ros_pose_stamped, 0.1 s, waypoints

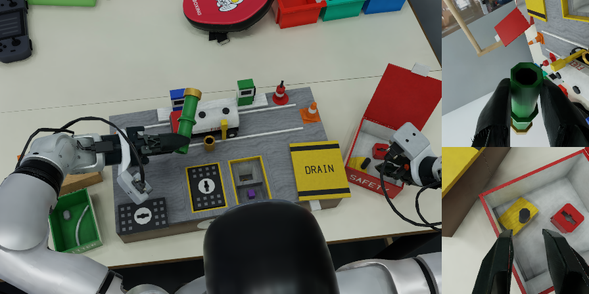R 263 -325 83, 55 34 -76, 53 -85 1, 26. L 289 73 229, 14 -95 -29, 32 32 -89, 22. Camera -55 55 849, 46 -7 -88, -14 -99 0
right_pose: {position: {x: 0.2635, y: -0.3255, z: 0.0832}, orientation: {x: -0.902, y: -0.261, z: -0.331, w: 0.092}}
right_gripper: {position: 0.0256}
left_pose: {position: {x: 0.2892, y: 0.0735, z: 0.2287}, orientation: {x: 0.090, y: 0.798, z: -0.576, w: 0.152}}
left_gripper: {position: 0.0220}

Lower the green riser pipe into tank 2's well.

right_pose: {position: {x: 0.2636, y: -0.3254, z: 0.0833}, orientation: {x: -0.903, y: -0.260, z: -0.329, w: 0.094}}
right_gripper: {position: 0.0258}
left_pose: {position: {x: 0.2920, y: 0.0556, z: 0.2518}, orientation: {x: 0.004, y: 0.761, z: -0.633, w: 0.142}}
left_gripper: {position: 0.0103}
